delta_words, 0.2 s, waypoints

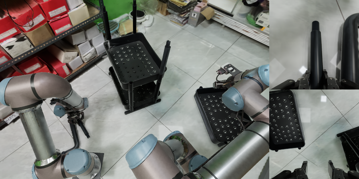R 455 654 455, 1 88 47, -100 0 2, 44. L -448 1186 451, 26 90 -34, -80 0 -61, 27. Camera 1209, 0 83 55, 100 0 0

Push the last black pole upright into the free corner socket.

R right 89 down 72 away 4 tipaway 3 ccw 2 close 1 L left 1 up 27 away 1 tipaway 0 close 27
